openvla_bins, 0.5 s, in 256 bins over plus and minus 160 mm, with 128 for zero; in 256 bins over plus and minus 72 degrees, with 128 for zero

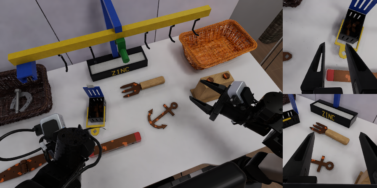R 171 -11 533, -78 -48 39, 61 -73 32, 64. L -194 103 510, -25 -36 90, 92 -39 11, 29. Camera 655, 0 -46 -89

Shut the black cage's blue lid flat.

41 127 161 127 118 108 112 116 151 67 145 124 155 73
